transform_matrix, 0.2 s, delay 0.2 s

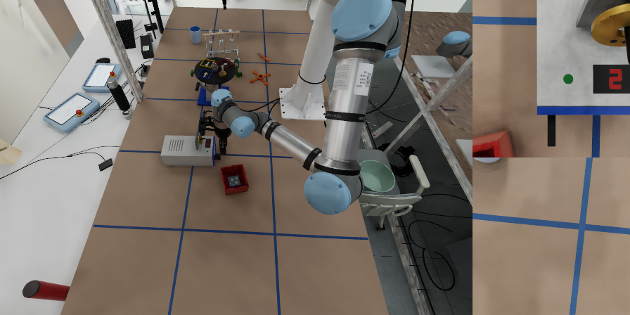R 506 -773 196, -4 2 -100, 10 -100 -3, 87. L 443 447 132, 0 0 -100, 1 -100 0, 66. Camera 377 1107 1048, 1 -55 -83, -100 -3 1
right matrix: 0.995 0.095 -0.042 0.506 0.096 -0.995 0.023 -0.773 -0.040 -0.027 -0.999 0.196; gripper: 0.087
left matrix: 1.000 0.008 0.003 0.443 0.008 -1.000 0.001 0.447 0.003 -0.001 -1.000 0.132; gripper: 0.066

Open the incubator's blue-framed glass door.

left matrix: 1.000 0.013 0.002 0.460 0.013 -1.000 0.002 0.453 0.002 -0.002 -1.000 0.113; gripper: 0.028
